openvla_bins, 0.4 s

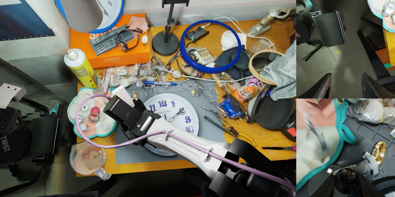R -74 38 721, -26 -20 95, 82 -57 11, 27. L -387 67 575, 0 28 96, 96 26 -8, 35. Camera 760, 0 -28 -96

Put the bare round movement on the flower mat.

101 138 135 128 123 110 64 128 128 128 128 128 128 99
